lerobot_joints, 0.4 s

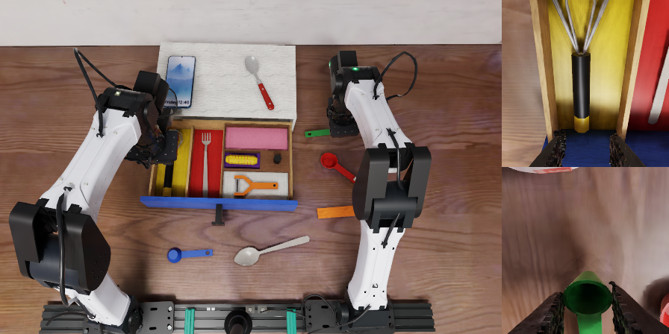R joints 2 133 110 -64 9 90, 460 -268 47, 4 -16 -99, -100 -1 -4, 29. L joints -13 110 91 -72 1 -10, 353 177 119, -1 0 -100, -3 -100 0, 27. Camera 75 -21 866, 32 -1 -95, -1 -100 1
{"right_j1.pos": 1.9, "right_j2.pos": 132.7, "right_j3.pos": 110.2, "right_j4.pos": -64.3, "right_j5.pos": 8.7, "right_j6.pos": 90.2, "right_grip.pos": 31, "left_j1.pos": -12.7, "left_j2.pos": 109.6, "left_j3.pos": 91.2, "left_j4.pos": -72.3, "left_j5.pos": 1.4, "left_j6.pos": -10.2, "left_grip.pos": 29}

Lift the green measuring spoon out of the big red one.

{"right_j1.pos": 1.9, "right_j2.pos": 133.7, "right_j3.pos": 107.9, "right_j4.pos": -63.2, "right_j5.pos": 8.6, "right_j6.pos": 90.2, "right_grip.pos": 0, "left_j1.pos": -12.7, "left_j2.pos": 109.6, "left_j3.pos": 91.2, "left_j4.pos": -72.3, "left_j5.pos": 1.4, "left_j6.pos": -10.2, "left_grip.pos": 29}
